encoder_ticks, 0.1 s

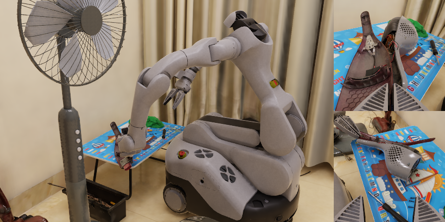R joints 15 -79 -83 -126 55 -33 28, 457 -74 198, 21 64 -74, 95 -30 0, 79. L joints -25 74 154 -80 -88 -48 -36, 424 299 67, 53 -70 -48, -70 -68 21, 5. Camera -689 1515 875, 56 -76 -34, -81 -59 0
2222,1153,1107,613,2674,1673,2364,79,1765,2887,3796,1141,1046,1507,1643,5

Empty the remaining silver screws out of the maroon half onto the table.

2222,1153,1107,613,2674,1673,2364,80,1759,2889,3771,1158,958,1575,1537,0
